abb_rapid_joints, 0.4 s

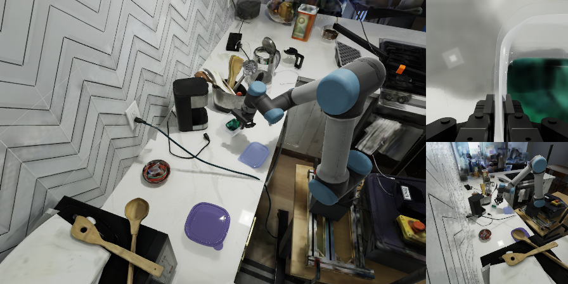R joints -213 -74 123 -151 -88 -101, 515 -159 67, 18 -7 -98, 92 -35 19, 6. Camera 314 770 1093, 23 -59 -78, -93 -37 1
MoveAbsJ [-212.7,-73.7,123.2,-150.5,-87.8,-101.4], vmax, fine, tool0;
g_MoveTo 6.4;

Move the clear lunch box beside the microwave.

MoveAbsJ [-212.6,-76.3,122.2,-146.8,-87.8,-101.4], vmax, fine, tool0;
g_MoveTo 0.2;
